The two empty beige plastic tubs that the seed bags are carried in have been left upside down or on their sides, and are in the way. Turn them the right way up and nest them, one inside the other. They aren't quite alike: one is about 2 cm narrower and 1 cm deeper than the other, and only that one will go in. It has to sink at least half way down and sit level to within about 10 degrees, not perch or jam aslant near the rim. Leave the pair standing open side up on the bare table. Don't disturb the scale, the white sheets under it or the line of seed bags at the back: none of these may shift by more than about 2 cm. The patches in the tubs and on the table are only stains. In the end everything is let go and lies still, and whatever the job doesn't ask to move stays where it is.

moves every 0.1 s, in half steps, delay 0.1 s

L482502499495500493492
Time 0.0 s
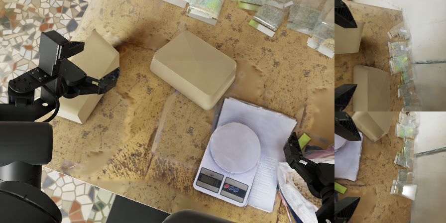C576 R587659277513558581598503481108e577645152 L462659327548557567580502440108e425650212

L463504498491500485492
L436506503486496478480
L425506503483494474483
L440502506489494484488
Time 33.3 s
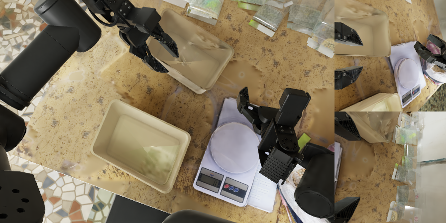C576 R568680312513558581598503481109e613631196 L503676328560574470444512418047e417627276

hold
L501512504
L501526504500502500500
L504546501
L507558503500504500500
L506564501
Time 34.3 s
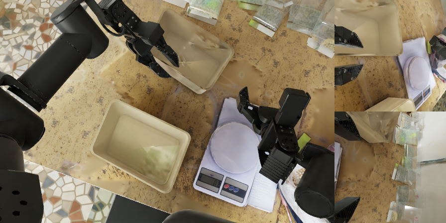C576 R568680312513558581598503481109e613631196 L505692329559574468441512420027e424631277

L500502500500500500482
L500502500500500500496
hold
hold
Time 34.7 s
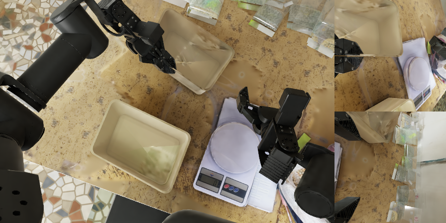C576 R568680312513558581598503481109e613631196 L505692329559574468442512420004e424631277

L499488496
L497476494
L487456470
L476444445500496500496
L469444426
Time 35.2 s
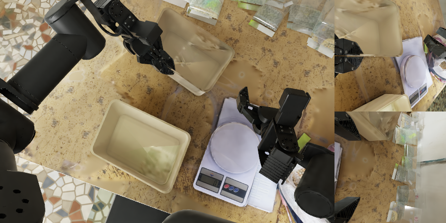C576 R568680312513558581598503481109e613631196 L503686325559574468442512419004e418629274

L465444417500498500496
L463446413500496500496
L462444411
L466454419500498500496
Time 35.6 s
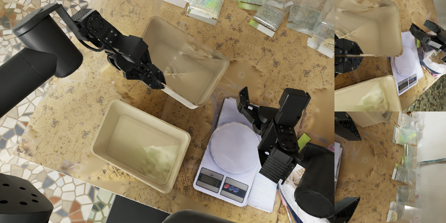C576 R568680312513558581598503481109e613631196 L496674310561574471445512417004e400621264

L472464430
L473472438500498502496
L473476436e454422467
L470482430498498502496e461442452
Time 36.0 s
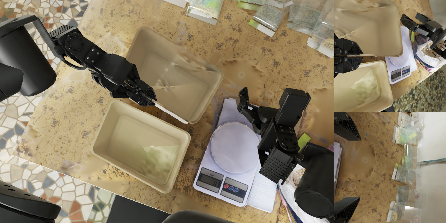C576 R568680312513558581598503481109e613631196 L491667297562574473448513416004e388607256

L472488432
L472494430498498500496
L473496428498496498496
L474494431498496498496
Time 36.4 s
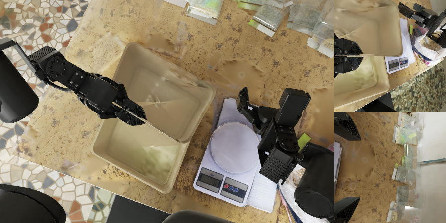C576 R568680312513558581598503481109e613631196 L485665283562574474449512415004e383605242

L474496433500496500496
L474496431500496500496
L476496433
L485498458
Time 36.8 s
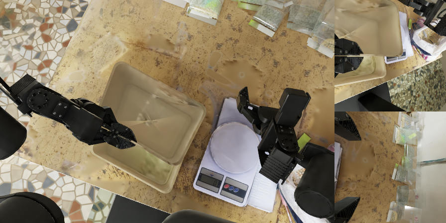C576 R568680312513558581598503481109e613631196 L479664270562574475451512414004e383609222

L488498468500498500496
L488498468
L488498466498498498496
L491498471
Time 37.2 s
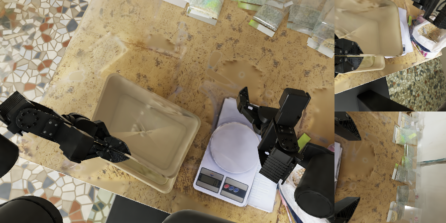C576 R568680312513558581598503481109e613631196 L476664263563574476453512413004e384608210

L492498477
L495496481
L495496485
L498498486
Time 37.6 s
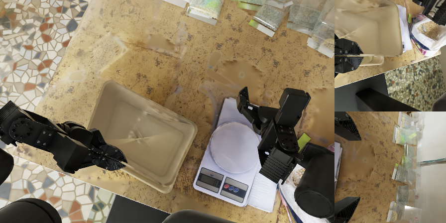C576 R568680312513558581598503481109e613631196 L474664259563574476453512412004e385606204

L498498488500500500496
L498496486
L496496487
L499498492
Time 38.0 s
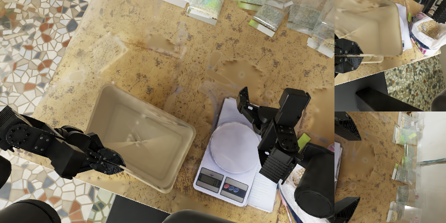C576 R568680312513558581598503481109e613631196 L474664257563574477454512412004e386605201

hold
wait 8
L500514500
L500526500
L500546500
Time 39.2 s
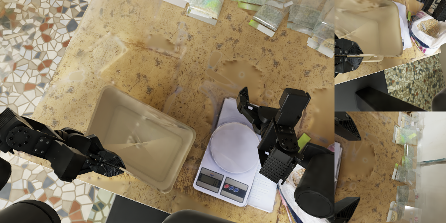C576 R568680312513558581598503481109e613631196 L474665256563574476453512412004e386605200

L500558500
L500536498
L500530498
L500538502
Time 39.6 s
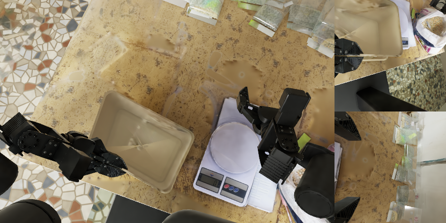C576 R568680312513558581598503481109e613631196 L474674256563574476453512412004e385606203

L498538500
L500530500
L500524500
L500520500
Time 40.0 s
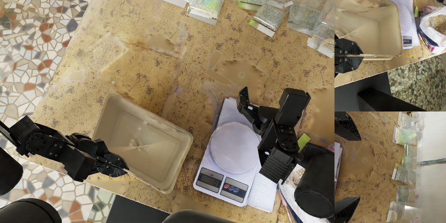C576 R568680312513558581598503481109e613631196 L473681256563574476453512412004e385608205

L500514502
L500512502
L500512502
L500514500
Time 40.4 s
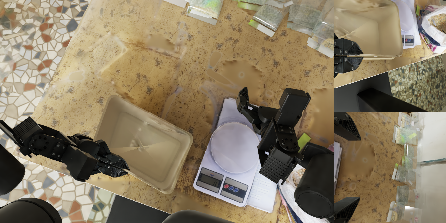C576 R568680312513558581598503481109e613631196 L473683256563574476453512412004e385608206

L500514502
L500512502
L500508502
L500504500
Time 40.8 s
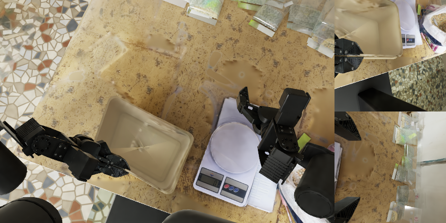C576 R568680312513558581598503481109e613631196 L474686256563574476453512412004e385609207

hold
hold
hold
L500502502502498500514
L500502500500498500506
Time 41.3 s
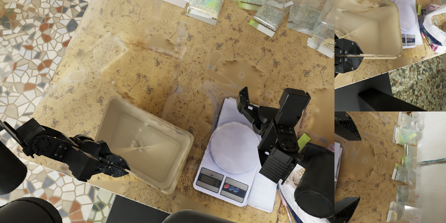C576 R568680312513558581598503481109e613631196 L474686256563574477453512412005e385609207

L498498498500500500520
L498496500500500500515
L496480499500500500522
L494464499500500502514
